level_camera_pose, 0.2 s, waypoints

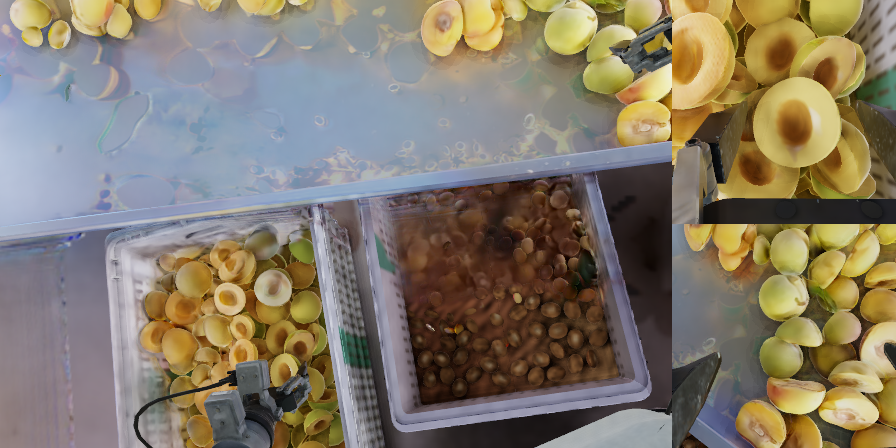R 130 707 373, -35 82 45, 79 0 62, 101. L -405 1049 22, -6 85 52, 99 -1 12, 71. Camera 1249, -28 93 23, 96 29 0
R532677343465582545579500562101 L399762256494585552599499512071

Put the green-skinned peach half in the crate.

L397749256494585553599500512071
